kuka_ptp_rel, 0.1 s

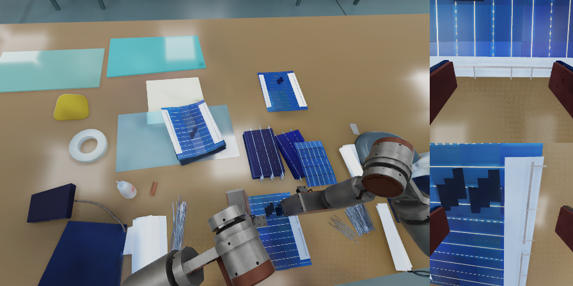R joints 139 -78 -132 -87 50 109 43, 393 -152 41, -2 16 -99, 10 -98 -16, 84. L joints -103 -104 151 -100 -12 101 17, 355 -11 40, 2 -32 -95, -100 -10 1, 71. Camera 311 125 676, 44 -6 -89, -4 -100 5

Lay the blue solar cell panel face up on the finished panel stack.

R: PTP_REL {A1 0.15, A2 -0.12, A3 0.00, A4 0.25, A5 0.00, A6 0.00, A7 -0.07}
R: GRIP(84.0)
L: PTP_REL {A1 -0.34, A2 -0.04, A3 -0.05, A4 -0.02, A5 -0.28, A6 0.14, A7 -0.12}
L: GRIP(69.7)
